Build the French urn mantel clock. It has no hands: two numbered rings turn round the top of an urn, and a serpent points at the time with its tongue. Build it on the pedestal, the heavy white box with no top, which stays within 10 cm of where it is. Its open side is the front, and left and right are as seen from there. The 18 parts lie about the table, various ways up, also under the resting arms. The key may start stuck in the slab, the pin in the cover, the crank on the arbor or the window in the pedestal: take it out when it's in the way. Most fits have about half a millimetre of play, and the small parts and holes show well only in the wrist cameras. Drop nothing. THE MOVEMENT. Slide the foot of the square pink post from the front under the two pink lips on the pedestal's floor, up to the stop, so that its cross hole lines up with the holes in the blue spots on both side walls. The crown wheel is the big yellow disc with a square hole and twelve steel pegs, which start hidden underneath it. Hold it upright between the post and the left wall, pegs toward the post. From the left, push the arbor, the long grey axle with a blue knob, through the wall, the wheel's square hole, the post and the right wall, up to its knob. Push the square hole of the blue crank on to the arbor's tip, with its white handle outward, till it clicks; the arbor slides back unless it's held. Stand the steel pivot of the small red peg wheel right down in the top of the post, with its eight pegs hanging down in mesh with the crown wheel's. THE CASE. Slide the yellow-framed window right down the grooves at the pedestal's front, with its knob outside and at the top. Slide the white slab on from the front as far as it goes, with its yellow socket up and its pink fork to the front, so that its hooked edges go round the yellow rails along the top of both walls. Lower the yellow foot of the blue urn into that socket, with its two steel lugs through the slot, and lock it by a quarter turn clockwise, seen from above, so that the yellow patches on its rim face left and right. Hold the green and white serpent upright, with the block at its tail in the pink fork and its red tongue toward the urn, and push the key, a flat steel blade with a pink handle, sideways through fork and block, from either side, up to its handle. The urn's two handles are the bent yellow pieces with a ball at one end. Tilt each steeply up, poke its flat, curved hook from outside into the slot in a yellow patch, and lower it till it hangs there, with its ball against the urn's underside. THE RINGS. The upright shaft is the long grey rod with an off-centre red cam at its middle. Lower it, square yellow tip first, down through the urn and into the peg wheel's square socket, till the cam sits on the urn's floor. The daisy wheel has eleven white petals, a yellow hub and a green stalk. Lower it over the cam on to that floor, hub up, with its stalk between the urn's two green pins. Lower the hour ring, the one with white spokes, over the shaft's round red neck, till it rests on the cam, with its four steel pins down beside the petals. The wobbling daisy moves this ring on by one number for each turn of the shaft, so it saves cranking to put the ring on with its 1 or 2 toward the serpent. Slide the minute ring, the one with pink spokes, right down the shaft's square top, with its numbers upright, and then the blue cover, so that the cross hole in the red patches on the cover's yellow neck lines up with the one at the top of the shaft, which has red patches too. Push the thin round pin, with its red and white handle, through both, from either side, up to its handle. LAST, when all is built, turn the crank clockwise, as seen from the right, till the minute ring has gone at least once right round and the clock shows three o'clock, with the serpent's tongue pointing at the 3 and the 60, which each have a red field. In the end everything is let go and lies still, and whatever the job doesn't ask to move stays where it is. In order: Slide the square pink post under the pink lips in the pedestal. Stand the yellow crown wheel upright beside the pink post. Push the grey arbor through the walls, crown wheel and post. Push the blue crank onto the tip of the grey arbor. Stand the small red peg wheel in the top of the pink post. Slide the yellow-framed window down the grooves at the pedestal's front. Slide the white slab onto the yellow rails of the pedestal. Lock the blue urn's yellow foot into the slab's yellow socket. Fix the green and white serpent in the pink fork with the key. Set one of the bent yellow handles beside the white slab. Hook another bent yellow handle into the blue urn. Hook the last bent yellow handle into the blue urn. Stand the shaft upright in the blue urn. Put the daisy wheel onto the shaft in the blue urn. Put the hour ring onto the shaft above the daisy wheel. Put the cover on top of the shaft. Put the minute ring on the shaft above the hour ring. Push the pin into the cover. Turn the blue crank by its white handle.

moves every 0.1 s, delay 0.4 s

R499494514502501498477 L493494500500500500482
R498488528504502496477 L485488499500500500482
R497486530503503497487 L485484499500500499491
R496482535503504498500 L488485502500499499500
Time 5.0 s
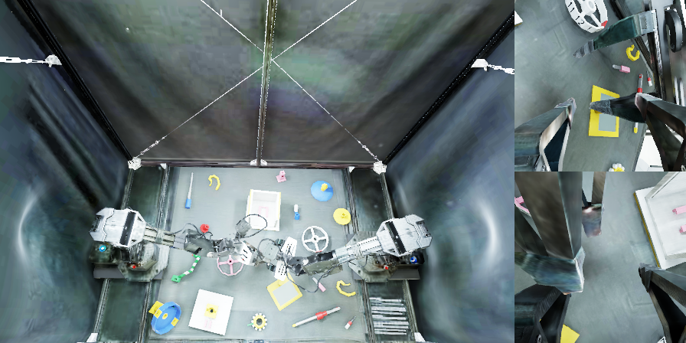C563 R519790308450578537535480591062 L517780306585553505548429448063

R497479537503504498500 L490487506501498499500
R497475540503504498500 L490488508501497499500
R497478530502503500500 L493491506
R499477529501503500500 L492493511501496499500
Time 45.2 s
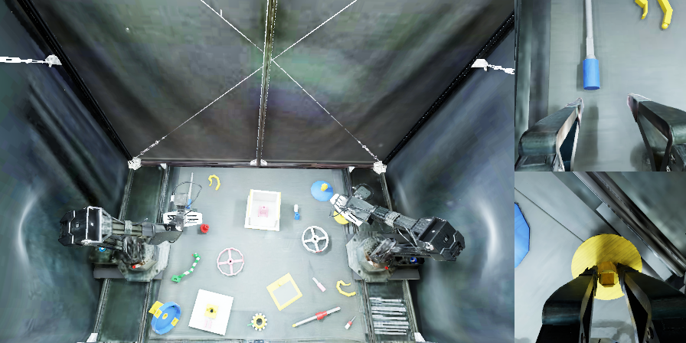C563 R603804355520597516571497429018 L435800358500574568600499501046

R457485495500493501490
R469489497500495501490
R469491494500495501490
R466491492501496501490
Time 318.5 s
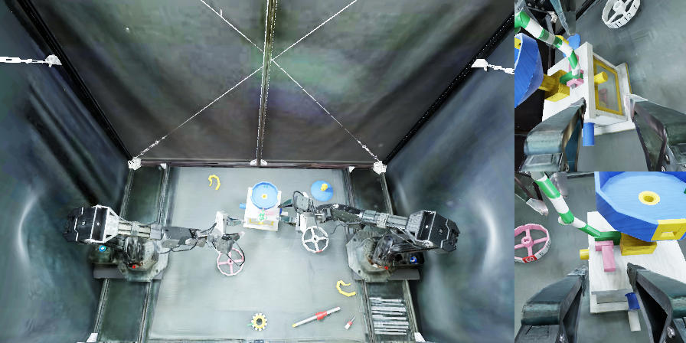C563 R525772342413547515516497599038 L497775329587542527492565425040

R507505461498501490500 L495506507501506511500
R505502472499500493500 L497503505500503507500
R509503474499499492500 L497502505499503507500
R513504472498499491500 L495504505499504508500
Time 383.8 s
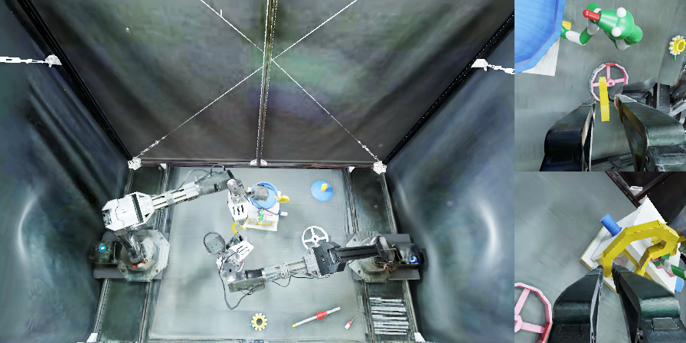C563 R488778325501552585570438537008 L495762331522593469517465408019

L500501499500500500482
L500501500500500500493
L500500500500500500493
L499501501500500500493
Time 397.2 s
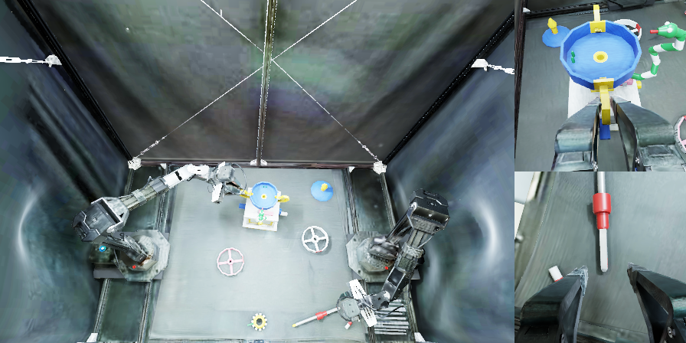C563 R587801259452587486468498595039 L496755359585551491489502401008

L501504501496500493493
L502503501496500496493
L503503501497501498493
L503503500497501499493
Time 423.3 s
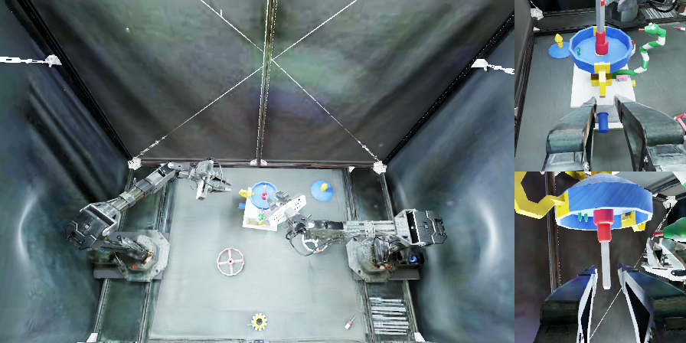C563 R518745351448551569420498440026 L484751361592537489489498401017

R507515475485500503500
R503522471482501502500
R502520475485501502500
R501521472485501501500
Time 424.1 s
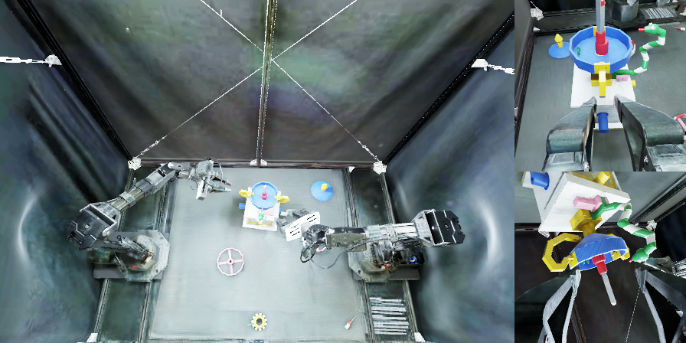C563 R528753333444567548420470448054 L484751361592537489489498401017

R499524471485503498500
R499524469484503498500
R499526466482504497500
R500523470485504497500
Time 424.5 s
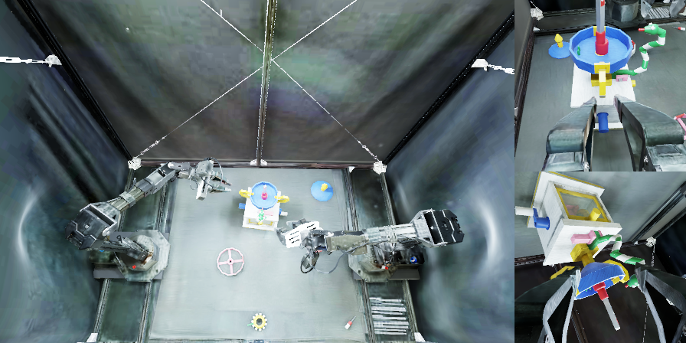C563 R529759324445575536419462456054 L484751361592537489489498401017

R500522468484504497500
R501523464483505496500
R500520469485505496500
R501520467484505496500
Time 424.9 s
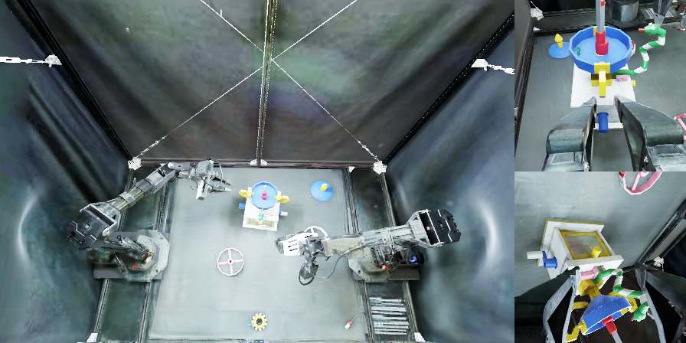C563 R529766314448582524416457466054 L484751361592537489489498401017

R501520464482506496500
R501517468485505496500
R501516466485506496500
R501517463483508495500
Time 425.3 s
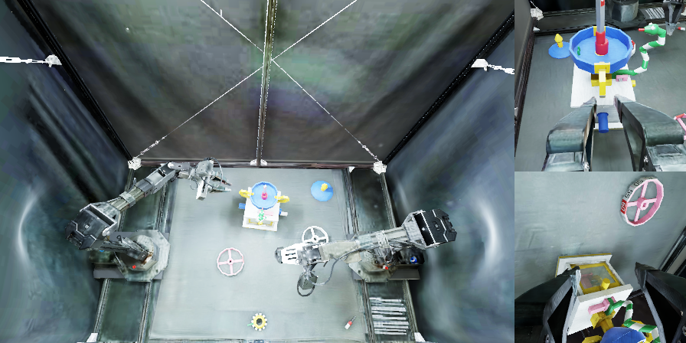C563 R530773303453587512413456478054 L484751361592537489489498401017

R500514469486506496500
R499513467485507495500
R499513463483509494500
R498508469486507496500
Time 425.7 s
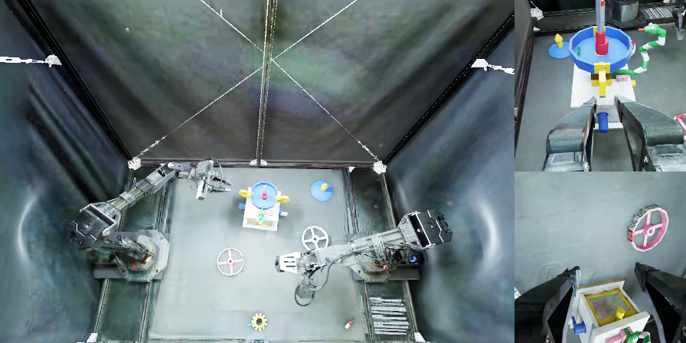C563 R531779292458591499410458491054 L484751361592537489489498401017

R497509467486508495500
R495511463483510494500
R495507470487508495500
R492508469487509495500
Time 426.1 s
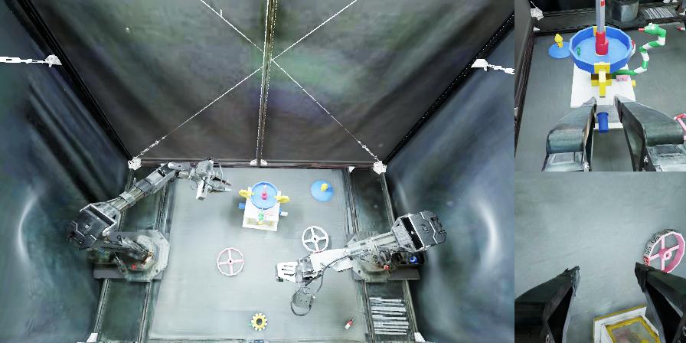C563 R532784281464592487407464505054 L484751361592537489489498401017

R488509465485511494500
R490507472487508495500
R484507473488509496500
R479509473488510495500
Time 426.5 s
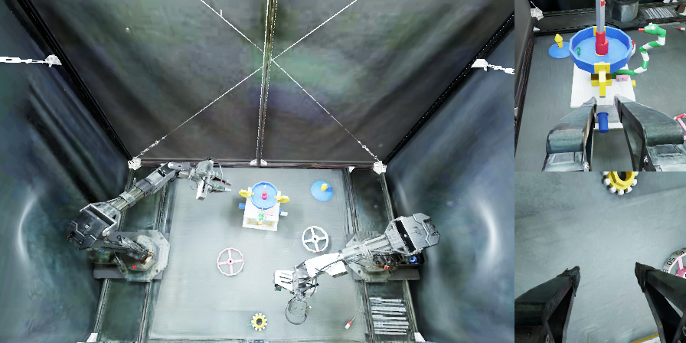C563 R532788271469592477405473518054 L484751361592537489489498401017

R479510474488510495500
R479508478490509496500
R480506483492508497500
R482506485493507498500
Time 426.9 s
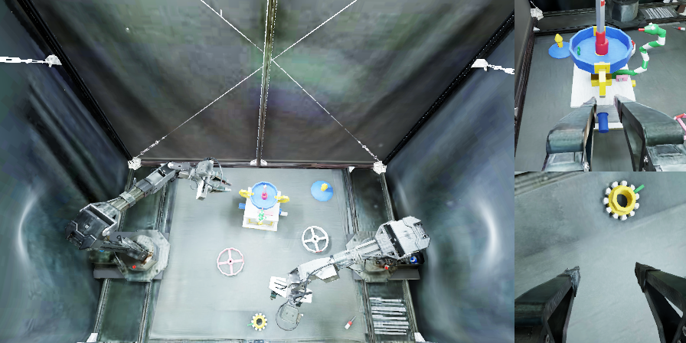C563 R528791262473591468406483531054 L484751361592537489489498401017

R484503488494505499500
R486501489495505499500
R488500492495504499500
R489500492496504500500
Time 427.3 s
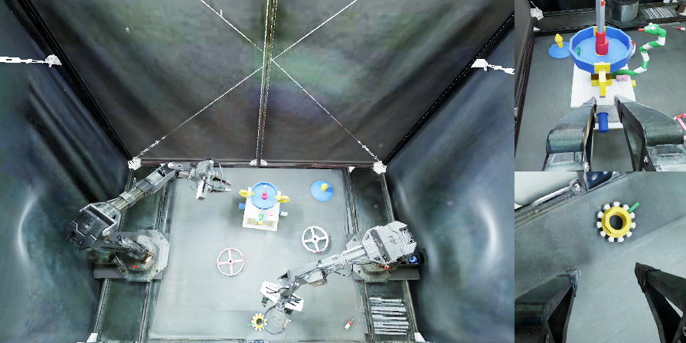C563 R522796256475589462409491540054 L484751361592537489489498401017

R489499492496504500500
R490500492496504499500
R490499493496504499500
R492497494496503500500
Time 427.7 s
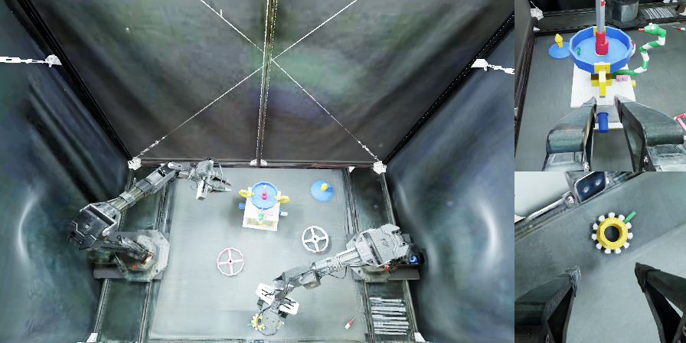C563 R519798254475588460410495544054 L484751361592537489489498401017

R494495495497502501500
R496495496
R496496497
R496494497
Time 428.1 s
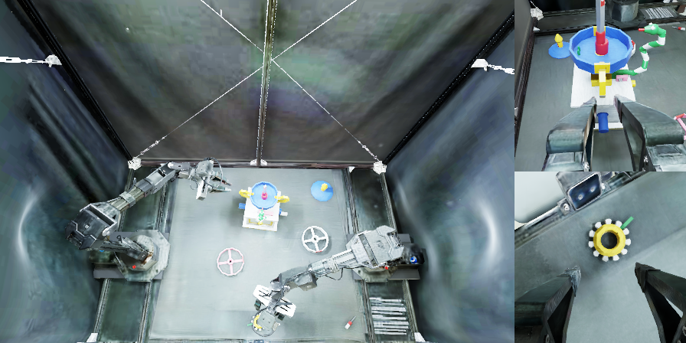C563 R517799252476588458411497546054 L484751361592537489489498401017

R496495497
R497495498
R497496499
R498498500
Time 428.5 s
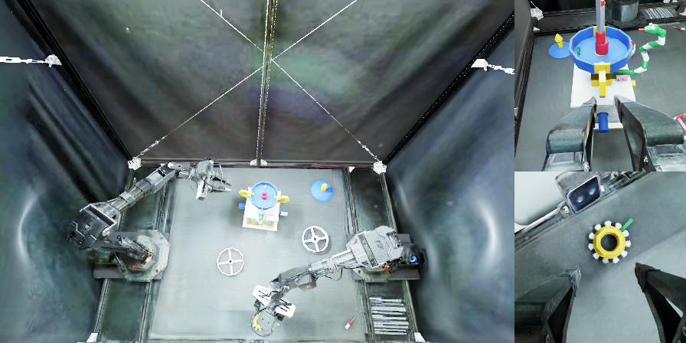C563 R516799252475587458412498547054 L484751361592537489489498401017

R499498499
R499498500
hold
hold
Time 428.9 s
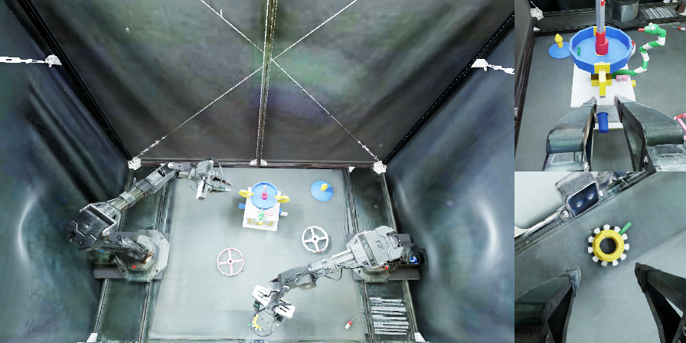C563 R516798251475587457412498548054 L484751361592537489489498401017

R496509496500501499500
R492516493
R493519491500502499500
R494518491
R495516491
R496513492
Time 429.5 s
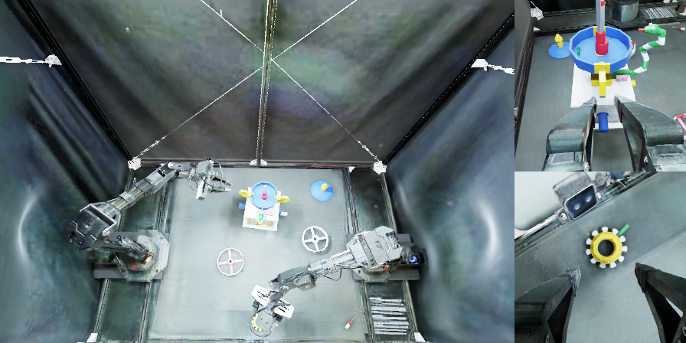C563 R515798251474586457412497548054 L484751361592537489489498401017

R498511493
R498510493
R499510493
R499509494
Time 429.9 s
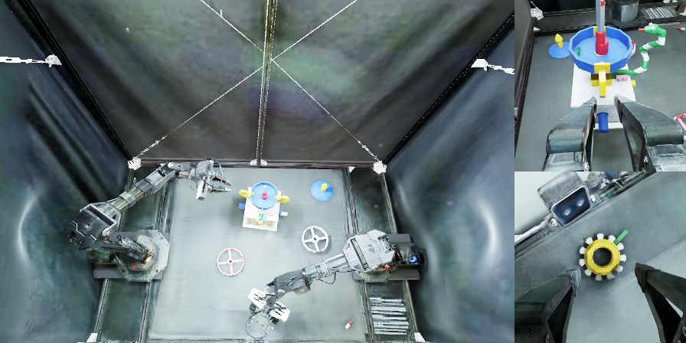C563 R512805249473586457413498550054 L484751361592537489489498401017

R499507495
R499507495
R500506495
R502504496
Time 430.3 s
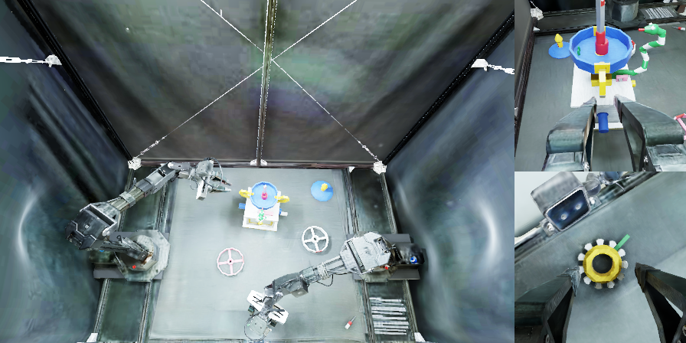C563 R511807247473586457413498550054 L484751361592537489489498401017

R502502497500500500488
R502503497500500500488
R502502497500500500493
R503503498
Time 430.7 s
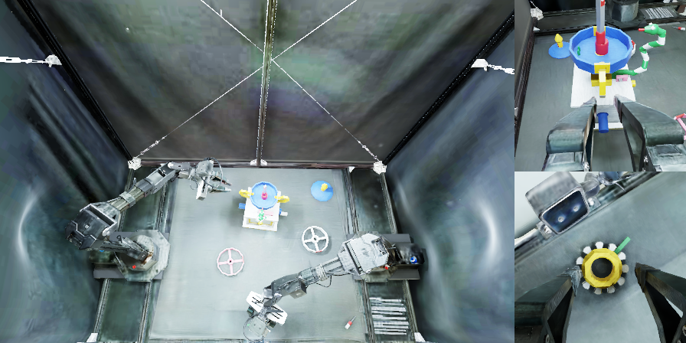C563 R510809247473586457414498550054 L484751361592537489489498401017

R503503499
R502502499
R503503500501500499478
R502502500501500499478
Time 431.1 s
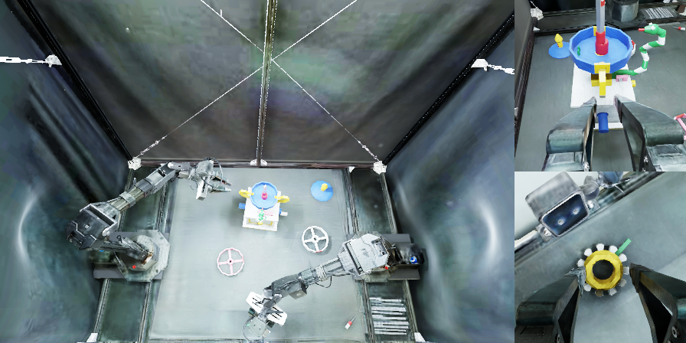C563 R510809246472586457414498551043 L484751361592537489489498401017

R502502500501500499488
R501502501500500500488
R502502500500499500488
R501502501
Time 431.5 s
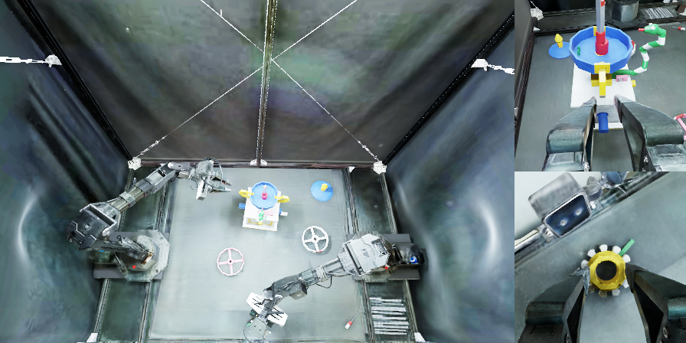C563 R510809246473586457414498550034 L484751361592537490489498401017

hold
hold
hold
hold
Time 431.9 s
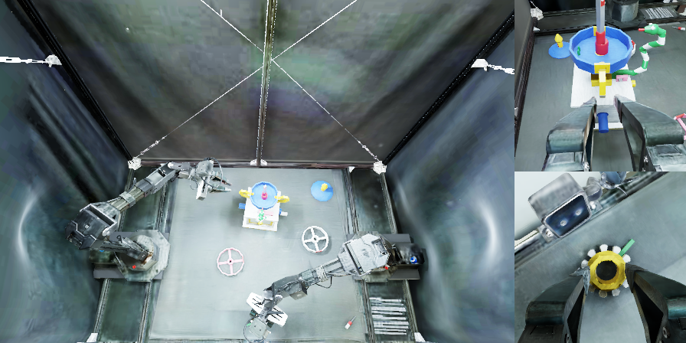C563 R510809246473586457414498551034 L484751361592537490489498401017

R497485503500501499490
R495469504500502499490
R486456512500506500490
R473445519499510504490
R465441530499514505490
R462440536499516505490
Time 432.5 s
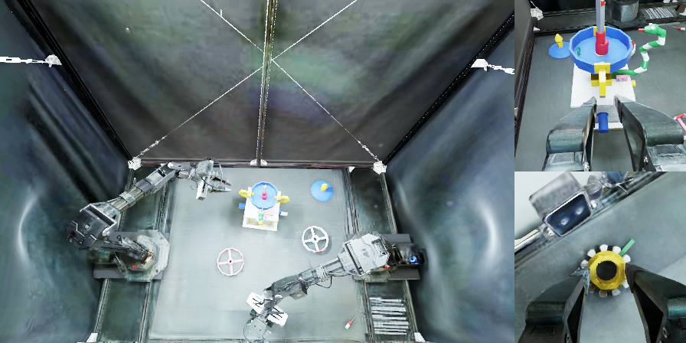C563 R511809246475587458414499551034 L484751361592537490489498401017

R463439541499518505490
R464438542499518505490
R468438545499519506490
R470439548500520506490
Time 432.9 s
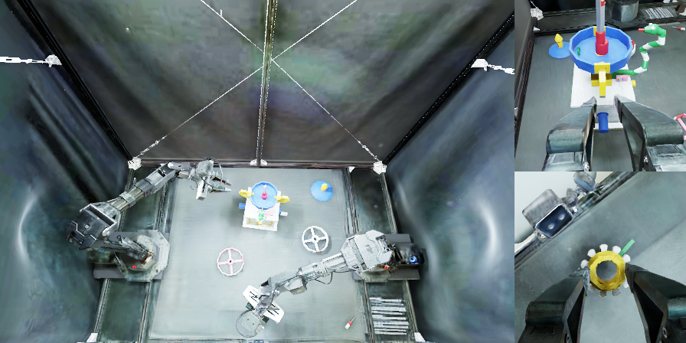C563 R505797252472588462420501560034 L484751361592537490489498401017

R473438550500521506490
R475439550500521507490
R479439552500521507490
R482438553500521507490
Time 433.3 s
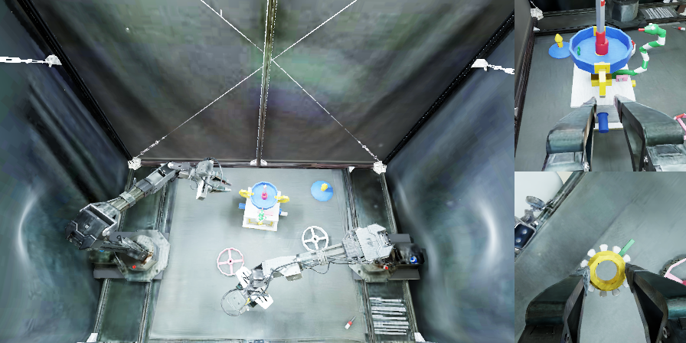C563 R495783266464588469435500576034 L484751361592537490489498401017

R486438555500522507490
R489437555500522508490
R493438555501522509490
R497440555501523508490
